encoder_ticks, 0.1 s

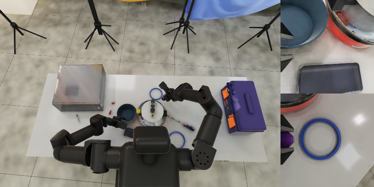R joints -92 -28 137 -79 -100 21 -2, 503 -151 78, 26 26 -93, 73 -68 1, 28. L joints -13 67 -59 -114 -13 12 -31, 284 183 51, 19 -47 -86, -92 22 -32, 28. Camera -19 35 1404, 38 1 -92, 3 -100 0
999,1733,3602,1147,905,2284,2027,28,1902,2809,1373,747,1905,2185,1701,28

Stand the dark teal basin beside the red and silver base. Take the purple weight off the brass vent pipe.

1032,1755,3615,1210,938,2263,2081,0,1900,2808,1374,748,1906,2185,1699,30
